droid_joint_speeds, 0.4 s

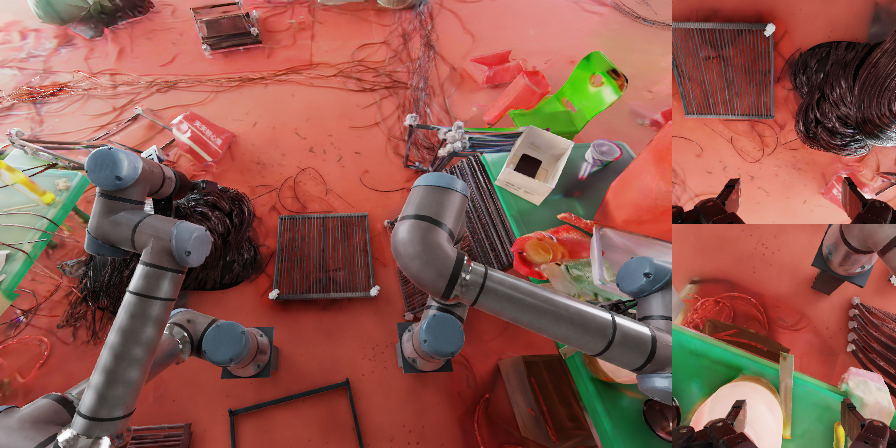R joints -28 -112 108 -86 -90 -51, -36 -654 609, 0 0 -100, 92 40 0, 84. L joints 73 -127 111 -102 -82 -15, 368 364 717, 49 0 -87, -1 100 -1, 88. Camera -126 -25 1355, 50 1 -86, -3 -100 -3

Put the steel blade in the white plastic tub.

[-0.02, -0.03, 0.04, -0.02, -0.01, -0.02, 0.04, 0.00, 0.00, 0.00, 0.00, 0.00, 0.00, 0.00]
